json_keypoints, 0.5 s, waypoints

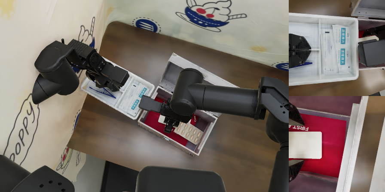R 314 -13 34, 0 -1 -100, 99 -16 0, 71. L 370 211 166, -11 -32 -94, -94 33 0, 2. Camera 151 66 1103, 21 4 -98, 18 -98 0
{"right": {"points": [314.4, -12.7, 154.0, 269.7, -6.2, 33.9, 359.0, -20.6, 34.0]}, "left": {"points": [383.5, 249.6, 278.3, 359.5, 214.6, 165.5, 380.5, 207.2, 165.5]}}

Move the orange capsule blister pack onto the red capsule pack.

{"right": {"points": [313.6, -11.6, 138.8, 268.0, -5.0, 18.9, 358.6, -19.5, 18.8]}, "left": {"points": [383.4, 249.6, 278.3, 360.6, 214.2, 165.5, 379.5, 207.6, 165.5]}}
